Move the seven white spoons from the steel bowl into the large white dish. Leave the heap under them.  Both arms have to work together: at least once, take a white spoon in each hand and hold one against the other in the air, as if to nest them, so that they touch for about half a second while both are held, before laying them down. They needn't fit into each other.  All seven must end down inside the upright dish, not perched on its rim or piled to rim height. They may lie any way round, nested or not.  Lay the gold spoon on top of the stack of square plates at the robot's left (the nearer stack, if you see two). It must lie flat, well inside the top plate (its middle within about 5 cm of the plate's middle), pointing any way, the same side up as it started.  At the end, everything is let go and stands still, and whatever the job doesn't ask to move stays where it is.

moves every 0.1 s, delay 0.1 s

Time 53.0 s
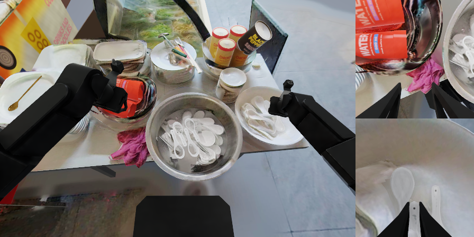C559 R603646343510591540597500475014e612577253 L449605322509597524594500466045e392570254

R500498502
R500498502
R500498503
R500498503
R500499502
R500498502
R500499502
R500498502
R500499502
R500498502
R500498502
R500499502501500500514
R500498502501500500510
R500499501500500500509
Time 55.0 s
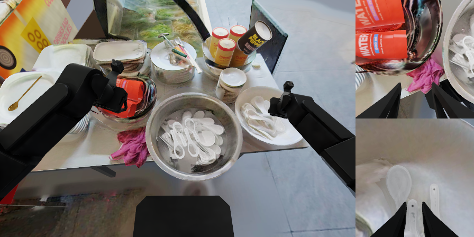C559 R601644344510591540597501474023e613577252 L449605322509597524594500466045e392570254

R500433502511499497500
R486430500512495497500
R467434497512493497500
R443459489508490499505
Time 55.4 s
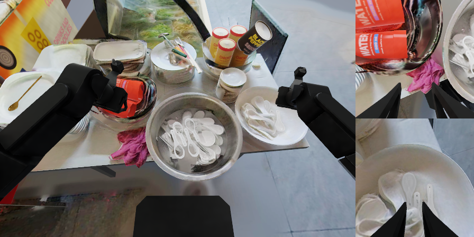C559 R599621343514585551597499475023e617575248 L449605322509597524594500466045e392570254

R430480485505487501505
R423497482501486501506e478522500
R423500481500487501500e473524503
R425499482501489503505
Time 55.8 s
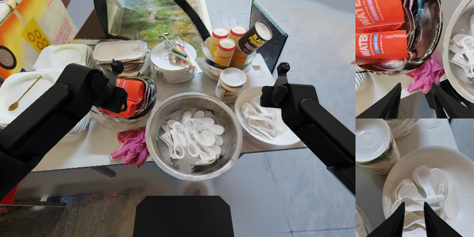C559 R572617337506584555600499490030e612580248 L449605322509597524594500466045e392570254

R428497482501488501500
R429498481501488501505
R427498482501488502500
R428496483501488502505
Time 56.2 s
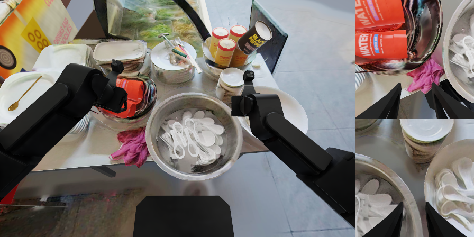C559 R545618329497584555600500505035e600587252 L449605322509597524594500466045e392570254

R430495485501489501500
R430493487502489501505
R430494487502489501500
R432499485501489500505
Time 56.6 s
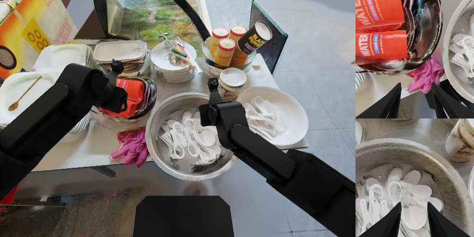C559 R521618323489583554598501519039e587592256 L449605322509597524594500466045e392570254

R434503486499489500500e454510508
R443518489494491498505e456508507
R453531490490494497500
R477538495489497494500
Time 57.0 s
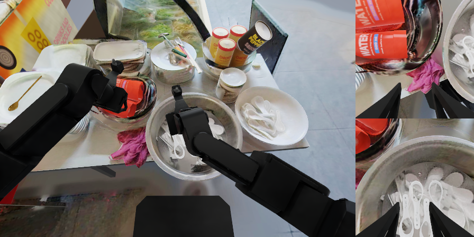C559 R493623316481587546594502533045e569596259 L449605322509597524594500466045e392570254

R494534501490499494500
R504517506496500496500
R505505506
R504498505
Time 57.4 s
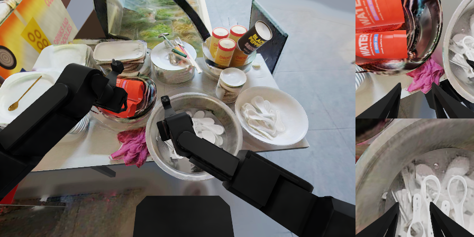C559 R491633315486592537594501535045e563596260 L449605322509597524594500466045e392570254

R503497505
R503496505
R503496505
R503496505
R503496505
R503496505
R502497504
R501498502
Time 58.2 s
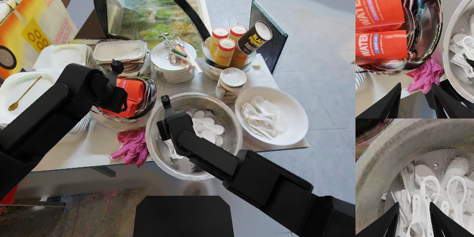C559 R491632316485591538594500535045e563596260 L449605322509597524594500466045e392570254

hold
hold
R502509502500501500500
R503519502
R504524499
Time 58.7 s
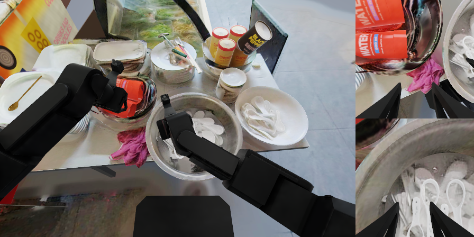C559 R490633317484590541593500535045e564596260 L449605322509597524594500466045e392570254

R506524497497502499500
R504519494497502500500
R502514495
R500509495
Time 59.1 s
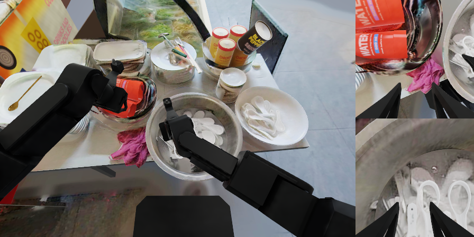C559 R492639318486590540594500534045e564596259 L449605322509597524594500466045e392570254

R500506496
R499504495
R499503495
R499503496
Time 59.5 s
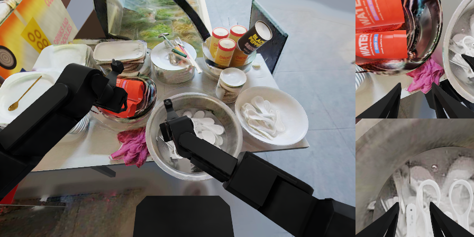C559 R492640317486591539594500534045e564596259 L449605322509597524594500466045e392570254

R499502497
R499502497
R499502497
R499502497
R499502497
R499502498
hold
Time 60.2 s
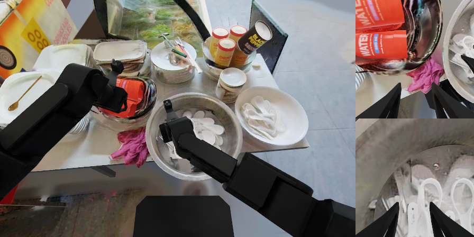C559 R492640317486591539594501534045e563597258 L449605322509597524594500466045e392570254

hold
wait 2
R500500499500500500460
R500500499500500500460
R500500499500500500468
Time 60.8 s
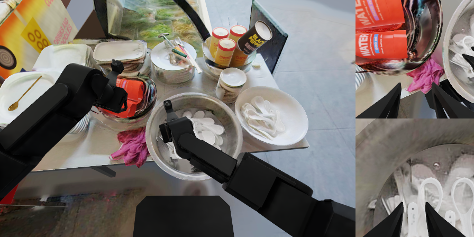C559 R492640317486591539594501534014e563597258 L449605322509597524594500466045e392570254

R500500500500500500486
R500500500500500500486
R500500500500500500486
R493491498
R487482495
R485459497 Le492486508
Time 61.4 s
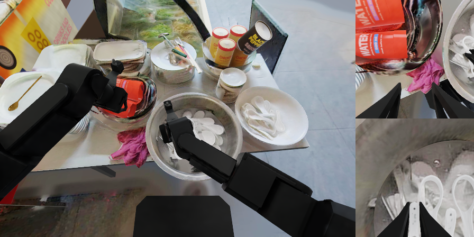C559 R492640315488592536595500531014e562596259 L449605322509597524594500466045e391569255

R488440499502497501490 Le490481510
R502428511505499502490 L504502495503499503500
R516428518507502502490 L510505492506495501500
R540453519505506501490 L535511483510494498500
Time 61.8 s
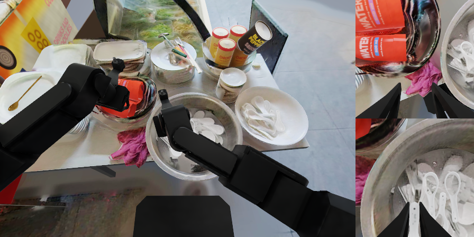C559 R491618314487593535595501531014e565593265 L451603324508595531596502471045e393569258

R560476523504509500490 L553518476513493496500e528529500
R572491526504509497490e557483505 L570524467511494493500e540536503
R568496521502509499490 L565521469512493496500
R565495520502510500490 L565524470508489495500
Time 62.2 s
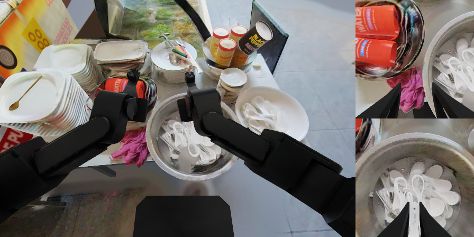C560 R518614330492592539598501519014e585587276 L474608326504583555599503489045e410581264

R567497519501510500490 L565529467503488497500
R568498520501510499490e546481492 L557532472499486499500
R569498520502511499490e545478493 L550534475497485500500
R570496522502511498490 L537537480494486501500e563530466
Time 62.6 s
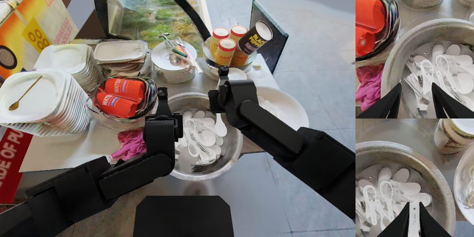C560 R542616336496592538600502506014e600583272 L496614317495579561599498510045e435595261

R571492526502511498490 L530540482491487500500e557526459
R570494526502511498490 L517538485490485499500
R573496524502512498490 L512533491491488500500
R573498523501512498490 L504524495493492501500e527507476
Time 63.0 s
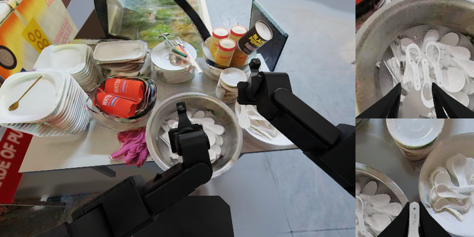C560 R566614345501591540600502493014e613577268 L506625313488584553597498526045e454602251

R573500522500512498490e525479495 L502518495494495501500e522507473
R567516519500512498490e516486495 L501517490494495499500
R564526520501511497490 L500514494496497500500
R542546511499508499490 L498511496497497500500
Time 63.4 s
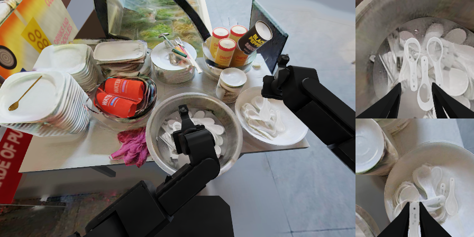C560 R590620353507591542598502480014e618573265 L507629313485586548595499531045e461604247

R527560503498505498490 L500510495496498500500e510502488
R508562496497502500490 L502509495496499500500e510502487
R501554494496501501490 L501509492497498499500
R504534498 L499508494
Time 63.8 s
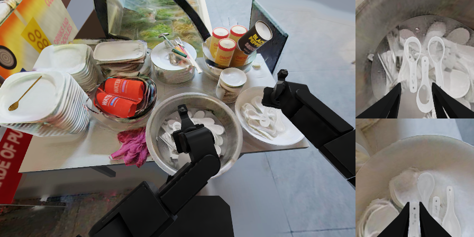C559 R592640347509591541597501476014e611576257 L504629306486587547595498532045e459603239

R506523500 L498508494
R503511501 L498508494497499501500
R500503501 L498508493497499501500
R500498502 L499507494
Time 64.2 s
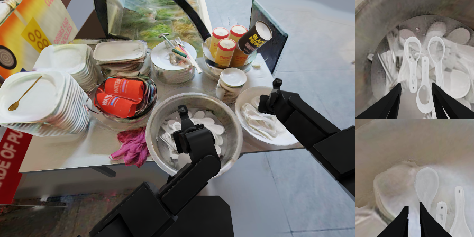C559 R593646346510592539597500475014e608578258 L504630306486587546595499532045e459603238

R500497503 L499505495
R500497503 L499505495
R500497502 L500505495
R500497502 L500505495
R500497503 L499506495
R500497502 L499506495
R500497503 L499506494
R500497502 L499506494
R500497502 L499506494
R500497502 L499506495
R500497502 L499513492495499500500
R500497503 L498519490492498499500
R501498502 L499523491493498498500
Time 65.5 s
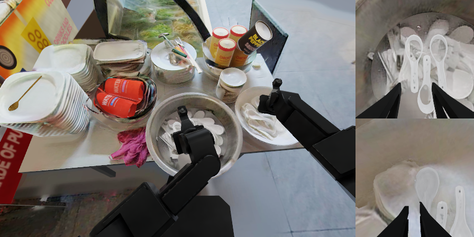C559 R593646346510592539597500475014e608578258 L504632306485589544594500533045e459604238

R501499501 L499523493495499499500
R501498501 L499521493496499500500
R500498502 L499519494
R501498502 L500513494
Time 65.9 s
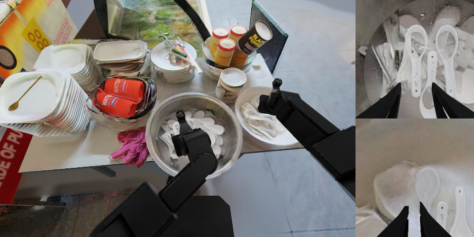C559 R593646346510592539597500475014e608578258 L503639305486590540594499534045e460604237

R501498502 L500508494
R500498502 L501505495
R500498501 L501504495
R500498501 L501504495
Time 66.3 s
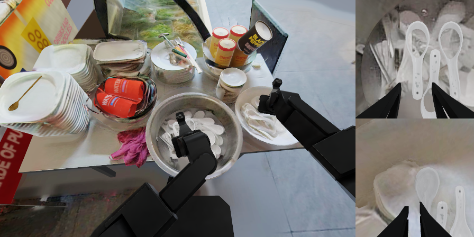C559 R593646346510592539597500475014e608578258 L503640304486591539594500535045e460604237

R501498501 L501503497
R502499501 L501503497
L501503497
L500503497
R500499501 L500503497
R500498502 L500502497
R500499501 L500502497
L500502497
R500498502 L500502497
R500499501 L500502498
L500501498
R501499501
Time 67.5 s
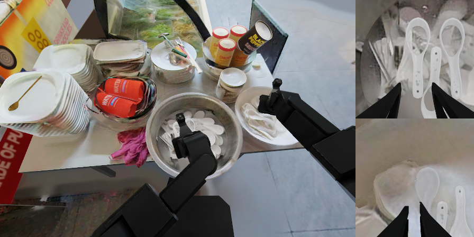C559 R593646346510592539597500475014e608578258 L503641304486591538594500535045e460604236

R501499501
R501499501501500499514 L500501499500500500460
R500498502501500499510 L500501499500500500460
R500499501500500500509 L500501499500500500469
L500501499500500500487
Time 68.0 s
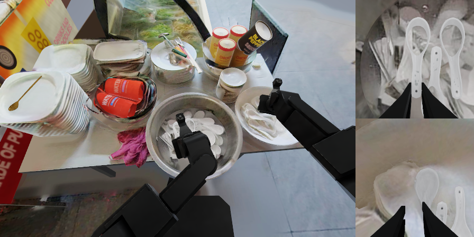C559 R593646347510591539597500474023e608578258 L503641304486591539594500535014e460604236

R502499501 L501501499500500500487
L501501499499500500487
R501486501502500499500 L494493497500501500490
R500474501504500499500 L488485495501502500490
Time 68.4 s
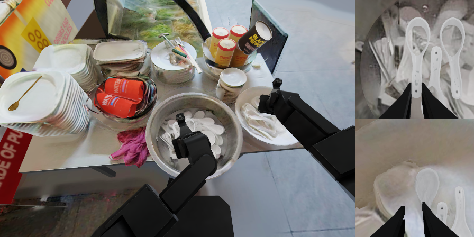C559 R594646346511592539596500473023e609578257 L503641303486592537594500535014e458604236

R496452503508498498500 L487466498509509502490
R500440500510499497500 L486451501516515504490
R487437496511496497500 L487441502518521503490
R471441493511493498500 L486438503518524502490
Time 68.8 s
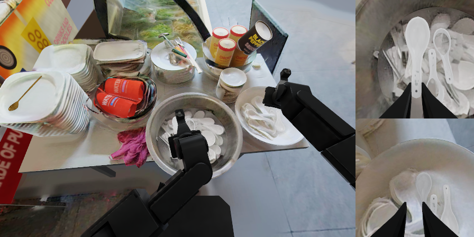C559 R593626346514587548596499473023e613576254 L501625302492586551599499517014e448603235

R447463486508488500506 L469447510516526501490e435490502
R435482480504486500506 L457457516512528501490e419480507
R431499474500485500507e483518497 L440471521508523501490
R427502475500485501500e477521499 L435482524505524502490
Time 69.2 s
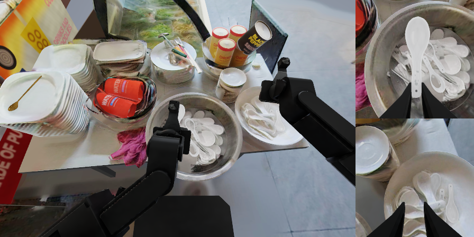C559 R575615341509583556599498488029e613576253 L491613303518580558597496476014e424597236

R426504475499486503505 L437486526505519504490
R429502476500486501500 L443488523504516505490
R433501477500487501506 L459491517502513503490
R430502475499486501505 L461493517503509504490
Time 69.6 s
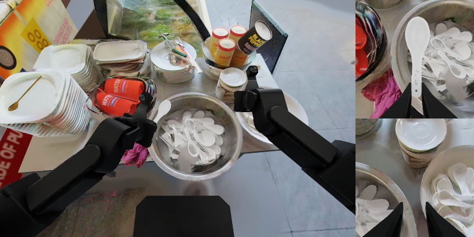C559 R548617332498583556600500505035e603583255 L474611309532579552587497451014e397582239

R431501477500486501506 L472496514502506503490
R431500477500486501500e465517507 L475498512502503504490
R433502478500487501505e462516507 L483497510501502502490
R432506477499487501500 L484496509501502503490
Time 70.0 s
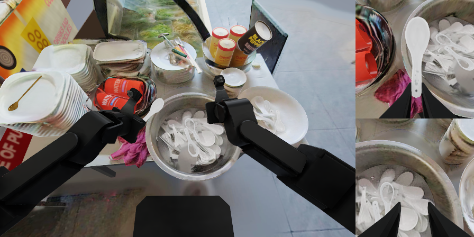C559 R523617324487583554598500522041e591589258 L468611311536579549583497444014e390575239

R445524479493489498505 L484495509502501503490
R457538484488491496500 L485495509502501502490
R480540493488496495500 L488496507
R494533500491499495500 L488496508502499503490
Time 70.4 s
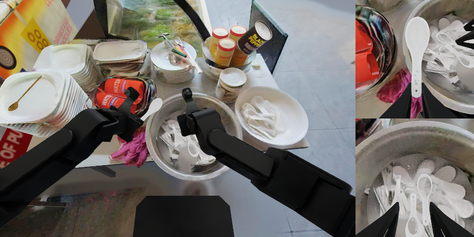C559 R504628317483589542594502535045e580592260 L466611311537579548581497442014e388573239

R501517503496500497500 L490495507502499502490
R501507504 L491495506
R499499502 L491495506502500502490
R498498502 L491495506
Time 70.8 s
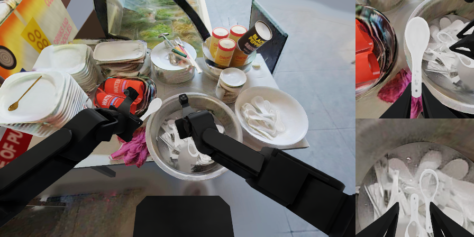C559 R506633317485591538594500535045e578593261 L466611312537579549581498442014e388573239

R498497502 L490495506502499502490
R498498502 L490495506502499502490
R498497502 L490495506
R498498502 L491495506
R498498502 L491496506
R498498502 L491496506
R498497502 L491496506
R498497502 L491496506
R498498501 L491496506
R498499501 L492496505
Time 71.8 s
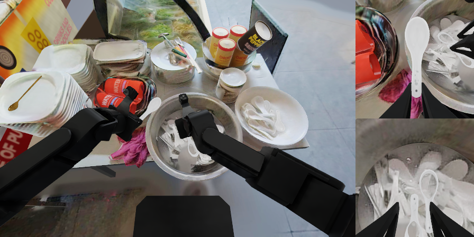C559 R505632317485591538594500535045e578592261 L465611312536579550582499442014e387572240

R498499501 L496497502
R498498501 L499499501
R498498501
R498498501
R498508501500501500500
R498518502
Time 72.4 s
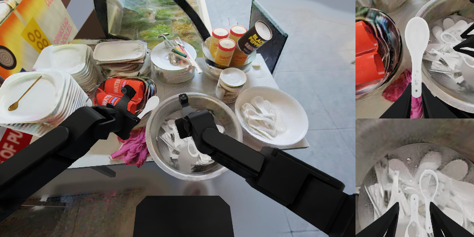C559 R505633318485591539594501535045e577593261 L464610313535579550582500442014e387571240

R499524499
R502524497
R502519494
R502513495
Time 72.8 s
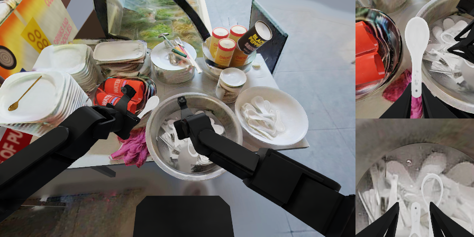C559 R505639318486591539594500535045e576593261 L464610313535579550582500442014e387571240

R501507496
R500505496
R500504496
R500504496
R501505496
R501505496
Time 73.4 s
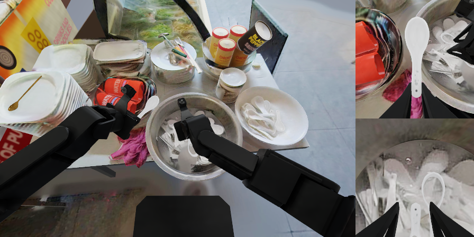C559 R504640318485591539594500535045e576594260 L464610313535579550582500442014e387571240

R501504498
R501502499
R501502499
hold
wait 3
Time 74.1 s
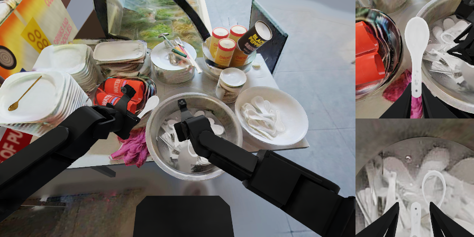C559 R505640318486591539594500534045e576594260 L464610313535579550582500442014e387571240

hold
hold
hold
hold
R499500500500500500460
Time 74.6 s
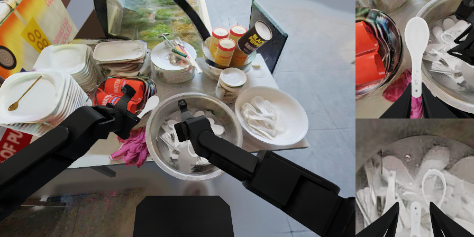C559 R505641318486591539594500534045e576594259 L464610313535579550582500442014e387571240

R500500500500500500460
R500500500500500500468
R500500500500500500486
R500499500500500500486
